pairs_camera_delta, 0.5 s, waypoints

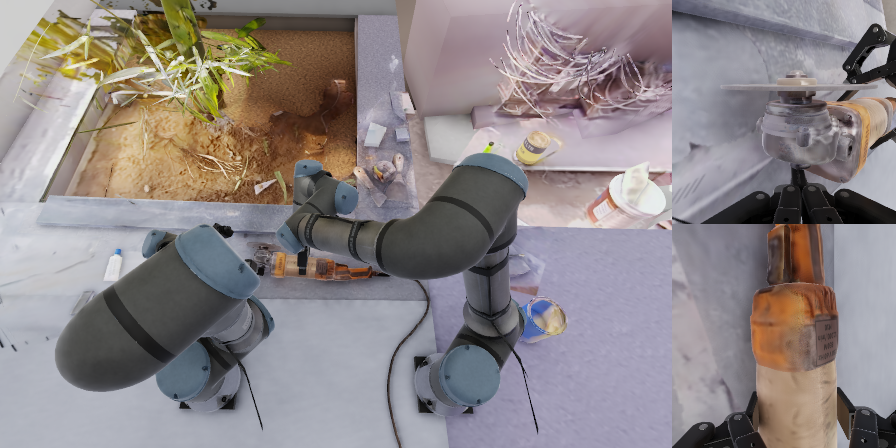R -98 128 1062, -9 89 45, -2 45 -89, 65. L -227 142 1050, 70 30 65, 71 -16 -68, 0. Camera 1026, 2 -49 -87

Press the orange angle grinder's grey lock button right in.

R: position x=+0 y=+0 z=+0 rotation rx=+0.0 ry=-0.1 rz=+0.0 grip=-41 | L: position x=-3 y=+10 z=-6 rotation rx=+0.4 ry=-0.1 rz=-0.1 grip=-1
